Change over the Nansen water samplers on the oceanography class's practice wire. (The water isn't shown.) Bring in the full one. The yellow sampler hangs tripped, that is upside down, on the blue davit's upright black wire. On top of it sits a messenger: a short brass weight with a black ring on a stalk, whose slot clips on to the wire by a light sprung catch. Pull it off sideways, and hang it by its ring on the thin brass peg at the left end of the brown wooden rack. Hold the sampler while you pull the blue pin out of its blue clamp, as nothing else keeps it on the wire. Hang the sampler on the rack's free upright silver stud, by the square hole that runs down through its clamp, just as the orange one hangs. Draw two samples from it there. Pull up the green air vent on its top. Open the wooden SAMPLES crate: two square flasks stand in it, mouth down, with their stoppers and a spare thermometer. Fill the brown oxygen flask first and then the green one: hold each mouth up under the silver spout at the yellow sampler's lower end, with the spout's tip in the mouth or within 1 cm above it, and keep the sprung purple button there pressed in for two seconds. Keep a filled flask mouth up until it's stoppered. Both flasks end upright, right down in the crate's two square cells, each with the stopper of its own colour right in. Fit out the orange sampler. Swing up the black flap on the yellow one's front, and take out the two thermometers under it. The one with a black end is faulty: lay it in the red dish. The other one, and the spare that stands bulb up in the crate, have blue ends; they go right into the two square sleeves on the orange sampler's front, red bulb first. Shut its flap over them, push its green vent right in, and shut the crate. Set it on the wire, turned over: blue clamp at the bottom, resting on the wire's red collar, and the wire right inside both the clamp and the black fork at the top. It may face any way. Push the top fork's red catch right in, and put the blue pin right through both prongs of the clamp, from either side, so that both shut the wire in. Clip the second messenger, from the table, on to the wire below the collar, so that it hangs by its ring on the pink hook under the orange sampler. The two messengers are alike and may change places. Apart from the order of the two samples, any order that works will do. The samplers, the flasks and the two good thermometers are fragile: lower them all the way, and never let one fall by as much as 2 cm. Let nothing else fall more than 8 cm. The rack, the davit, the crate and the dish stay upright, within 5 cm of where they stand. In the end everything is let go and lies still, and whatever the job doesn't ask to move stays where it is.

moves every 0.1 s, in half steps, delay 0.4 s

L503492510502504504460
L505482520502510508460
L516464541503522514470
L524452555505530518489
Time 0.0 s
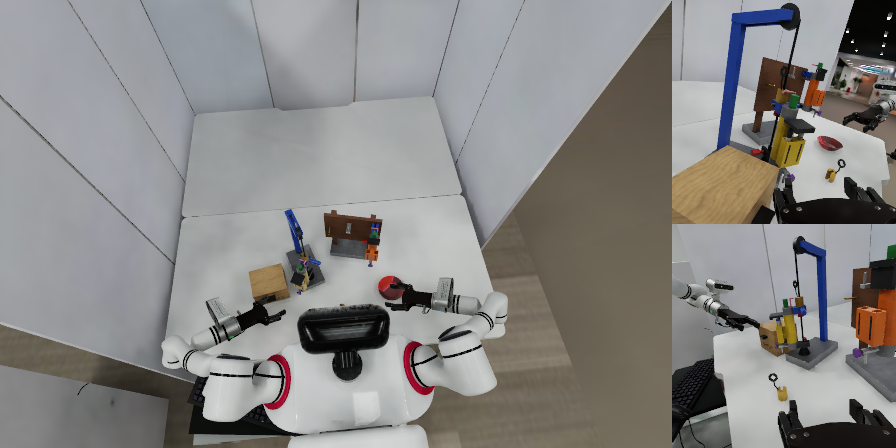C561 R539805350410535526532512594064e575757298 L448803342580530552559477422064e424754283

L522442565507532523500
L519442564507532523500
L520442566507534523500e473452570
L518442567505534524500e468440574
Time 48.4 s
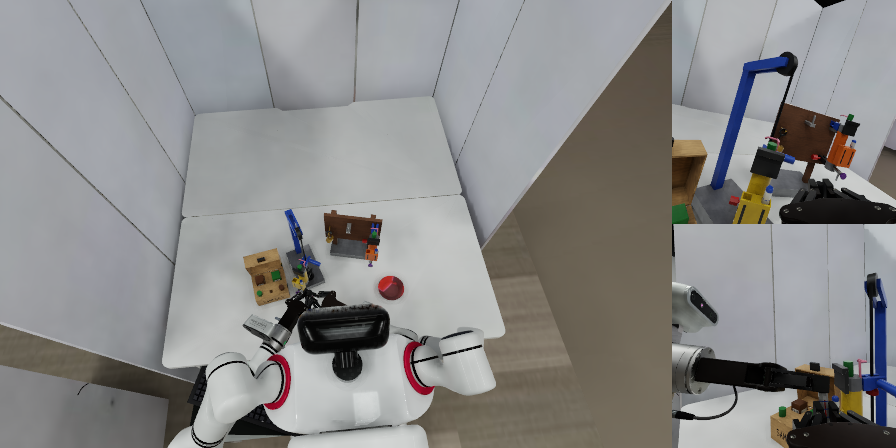C561 R473793347411500546546501589009e582756293 L474787349549514586585469457009e418743237

L500500500500500500511
hold
hold
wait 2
L494500488
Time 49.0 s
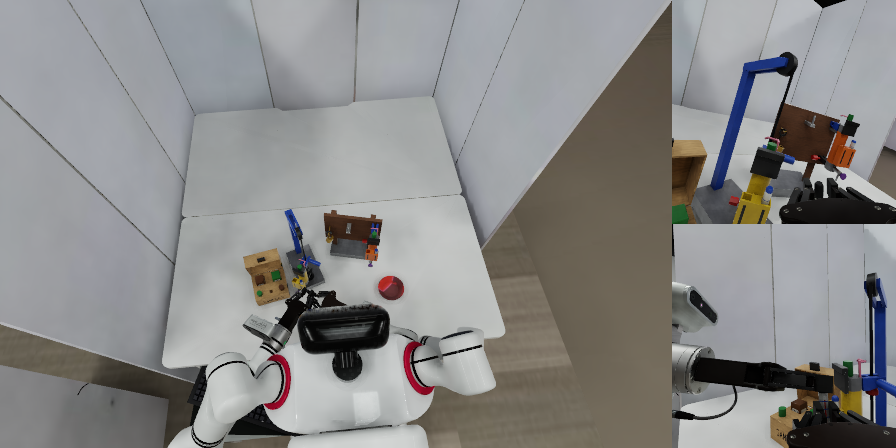C561 R473793347411500546546501589009e582756293 L474787349549514586585469457021e418742236

L486500476
L470504472505500509500
L460504473509498518500
R515506503496502496492 L459520498513496525500
R529514508493504490492 L463534521515494530500
R554526518487508484492 L479540542514494527500
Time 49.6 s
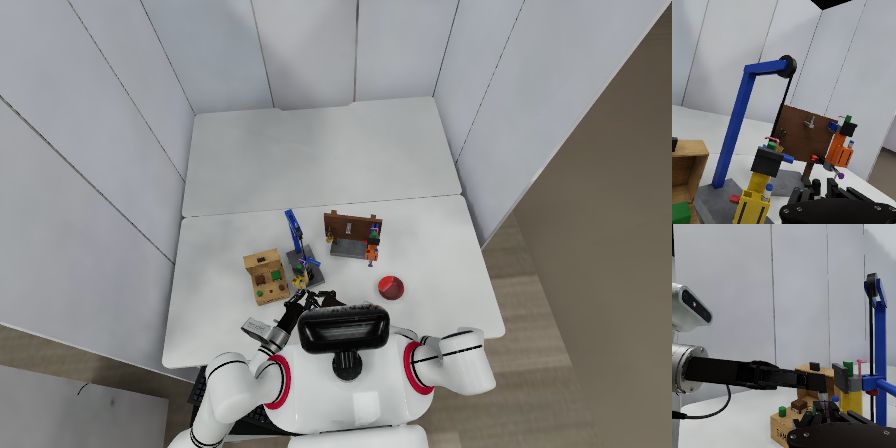C561 R473793347411500546546501589009e583756293 L471786345549513587585471456021e419741235

R566530520486510480492 L493538553512496519500
R567530518486510480492 L498536550510496515500
R566532516485510479492 L505518540506498508500
R569532517485510479492 L512506532
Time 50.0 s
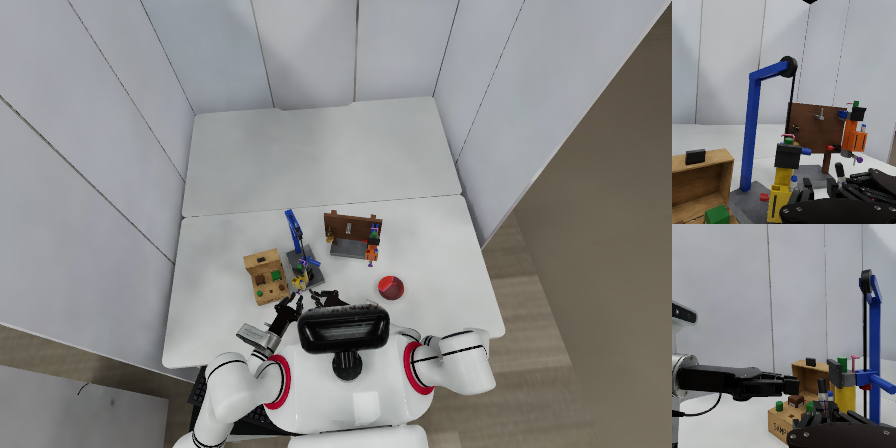C561 R479795349413509548549503587009e589753291 L463794349542514590591495459021e422744237

R569532517485510479492 L511504526
R569534517483510480492 L505504515
R569532517483510480492 L501500506
R566530516486510480492
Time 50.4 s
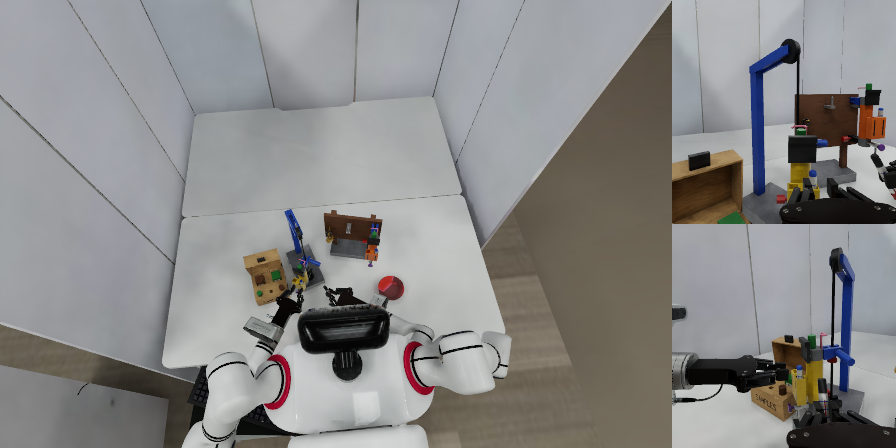C561 R492801353419527552555505583009e598748287 L464797356540512591591500460021e425749243

R565530514486508480492
R567532513483510480492
R566528516483510480492
R563528513484508481492
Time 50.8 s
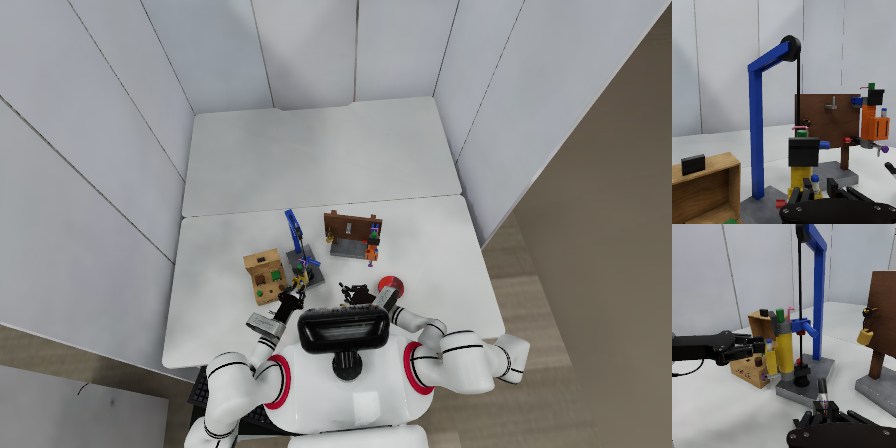C561 R504806357427541554561505579009e603745284 L465798358540512591591500459021e425750244

R565530514483508480492
R564526515486508480492
R562524516486508480492
R564528517483510480492
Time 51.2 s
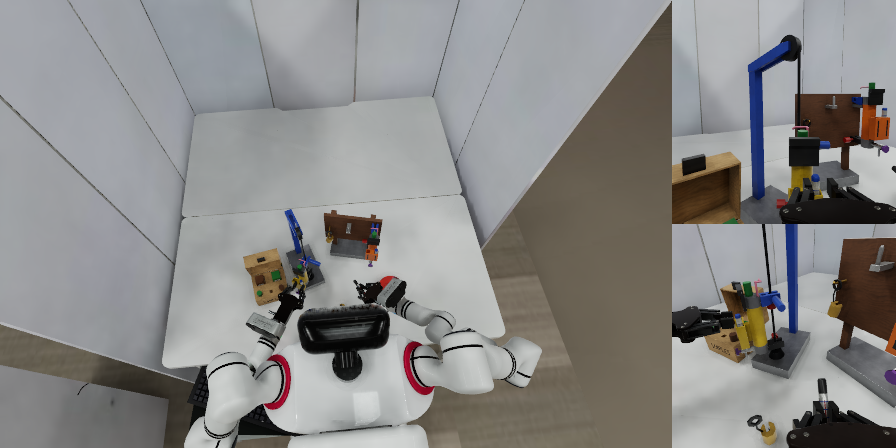C561 R519812360439559552568505574009e606741284 L464798358540512591591500460021e425750244

R560524517486508480492e499498516
R556526514486508482492e497500515
R548528511486508485492
R541524511489506488492
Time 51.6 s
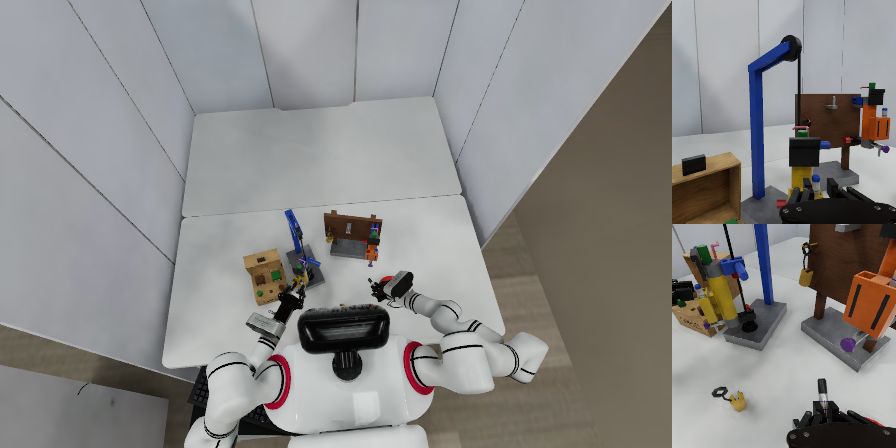C561 R531817364450571549573503569009e608740286 L464798358540512591591501460021e425750244

R527512509494504492492 Le488498504
R513518503 Le488498504
R503524501
R497524499
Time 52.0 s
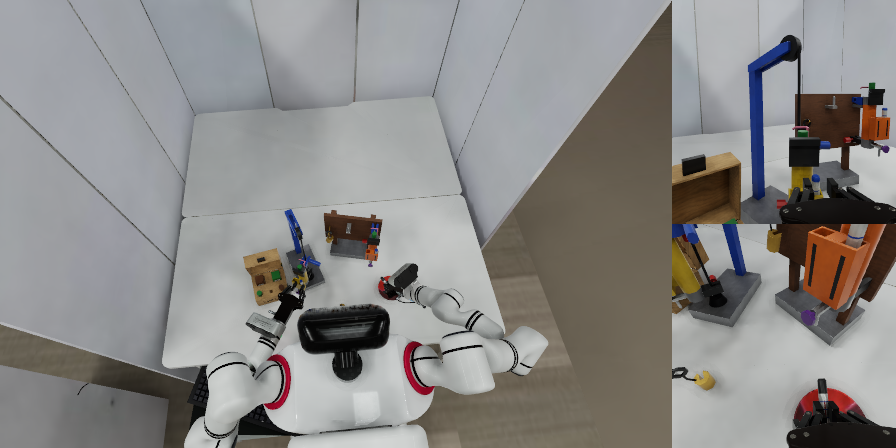C561 R542822366461580545576501565009e608739289 L465798358540512591591501460021e425750244

R494516501
R494510501
R496510500
R496510502
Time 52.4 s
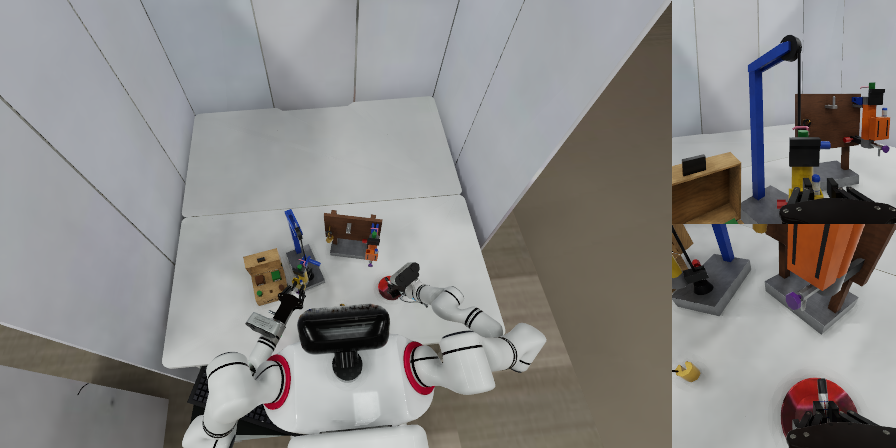C561 R544826367463582544577500564009e607740291 L464798358540513591591501459021e424750245

R496510500
R496510500
R496510500
R496508500
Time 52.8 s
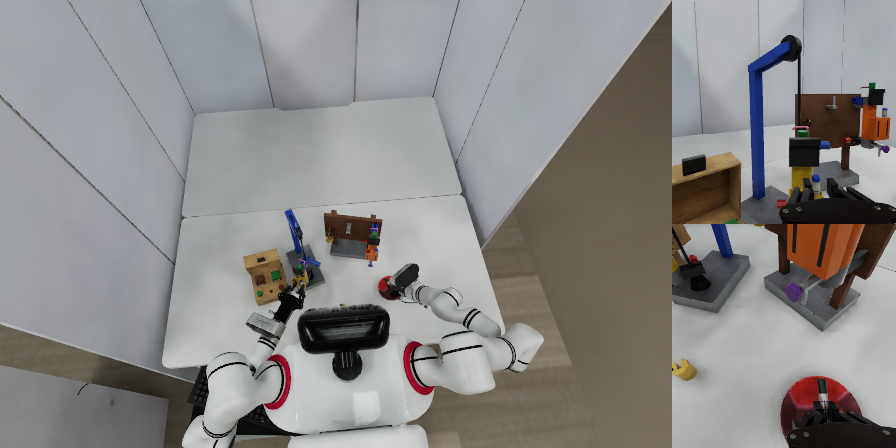C561 R544829367463582544577500564009e606741291 L464798358540512591591501460021e424750245

R496504500e493508495
R496502500e493508495
R498502496
R498502496
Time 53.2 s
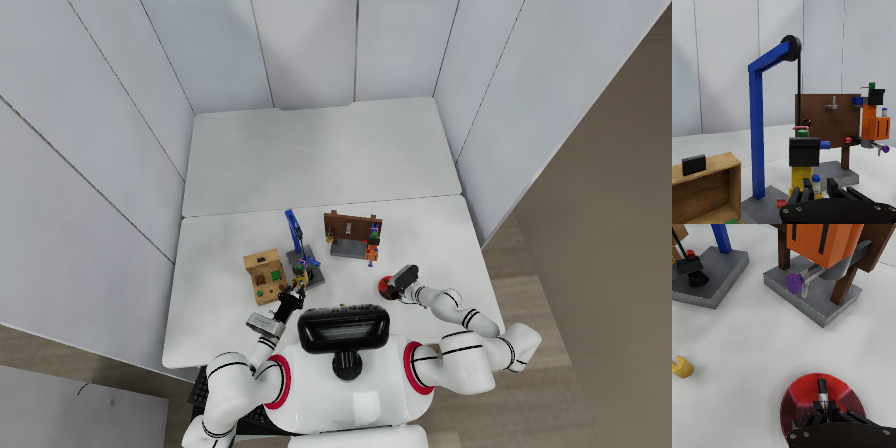C561 R544830367463582544577500564009e605741291 L464798358540512591591501460021e424750245

hold
hold
hold
hold
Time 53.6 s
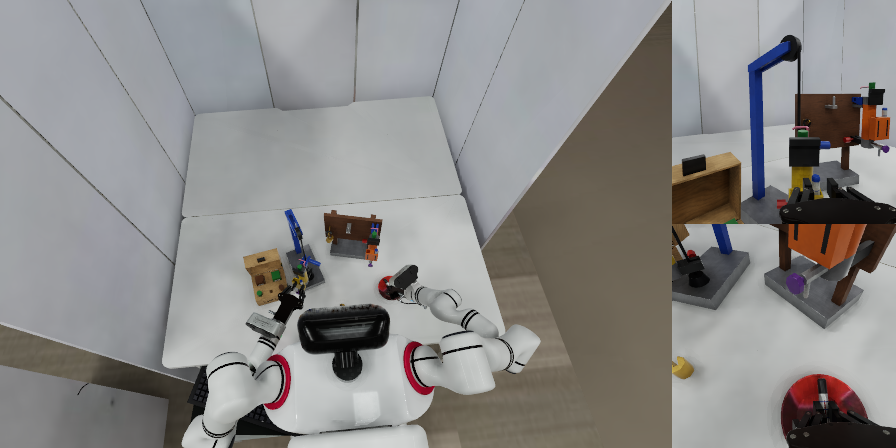C561 R543830367463582544577500564009e605742290 L464798358540512591591501460021e424750245

hold
R500500500499500498514 L501500502
R500500500499500498511 L503502505
R501490497500500500508 L506502512
R504482496 L507502519
R513466491 L506500517
R519454488500502500500 L505502513
R516442505504514498500 L502502508500500500478
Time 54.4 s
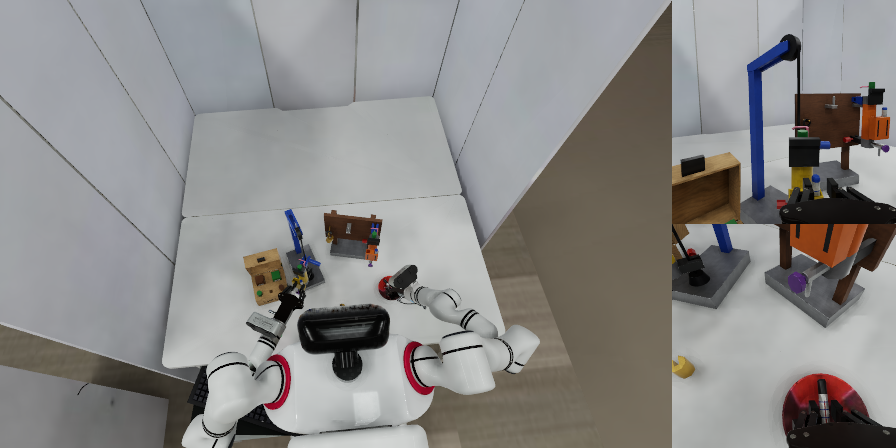C561 R543829366463582544577501564019e606741290 L465798359540513591591501459021e424750246

R514440518504526498500e479526468 L500500504500500500478
R503448519504522500500 L499500503500498500489
R502450517503524501500 L498496501500498500491
R503442523503528501500 L500490500500500500491
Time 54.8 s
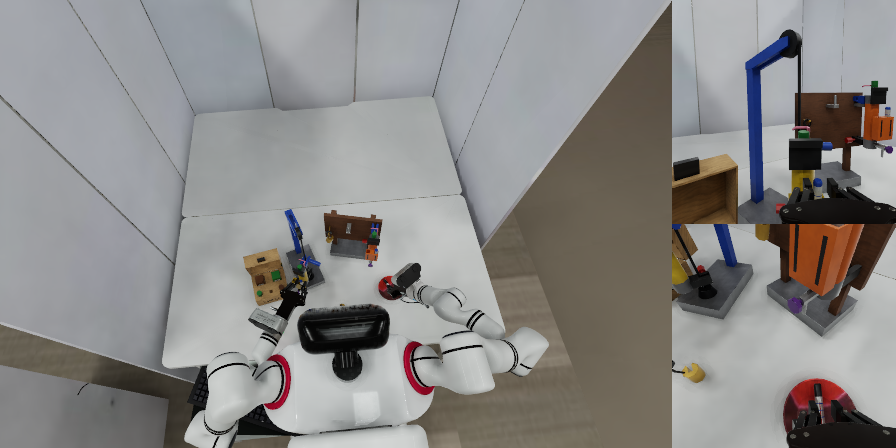C561 R545820366464581547580500560019e607741287 L466798361541513591591501459012e425751247

R499442525504524500500 L500490500500500500491
R500442527504524500500 L500486500
R502436530507528501500e449534524 L500480500
R498440528507524501500e447532529 L499478498
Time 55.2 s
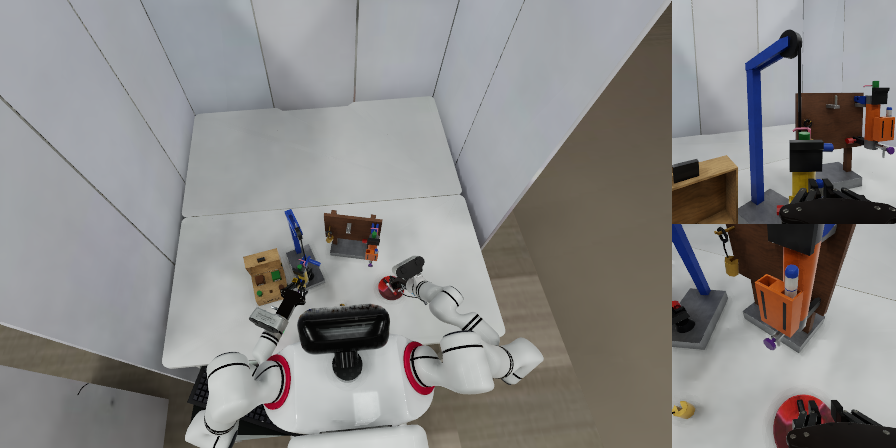C561 R546807372474579556591499542019e601746285 L466797362540513591591501459009e424751247

R495442525504526503500 L499474498
R499436530505528502500 L499472498
R495438530507524501500 L499474498
R496438527505524502500 L499474498
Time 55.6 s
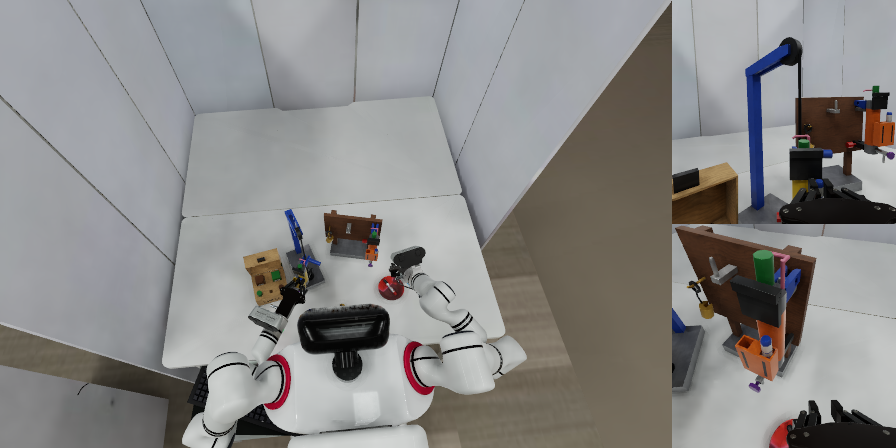C561 R547795377485577562597499525019e593751291 L466793362540513591591501459009e423750245

R499432530505528502500e463480591 L501472497
R497436529505524502500e471470589 L498472496
R501440529505522497500 L498476487
R505440527506524499500 L498480479
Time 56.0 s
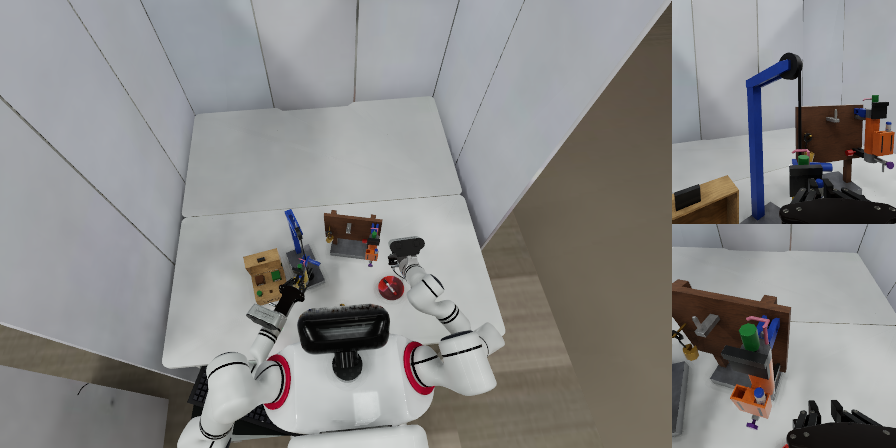C561 R547784382495575566600499508019e585752301 L466788362540513591591501459009e422748243

R497462515504514500500e491466554 L513486491496500502491
R499484507e513472529 L529490508
R505498502 L547484521495500503491
R505498502 L559478528493500504491
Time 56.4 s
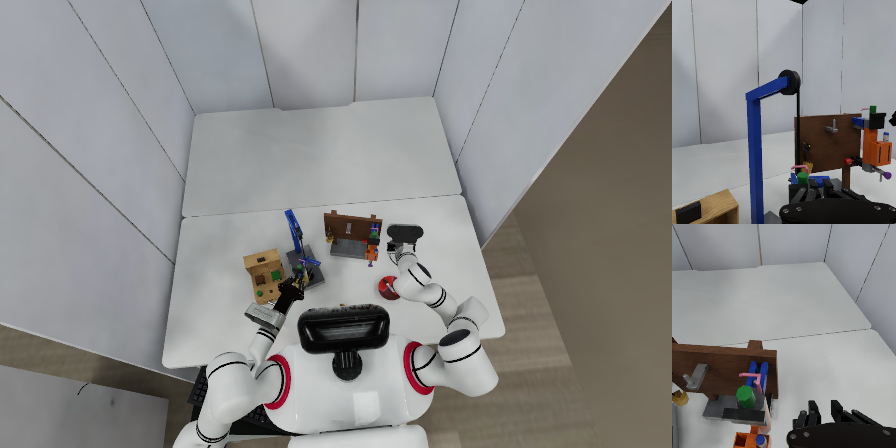C561 R546772387507573569599501489019e579747316 L467782360540513591591501459009e421746240

Re521480514 L565472530495502503491
Re527472518 L563476531495502503491
R506494504 L565474530496502504491
L565472532495502503491
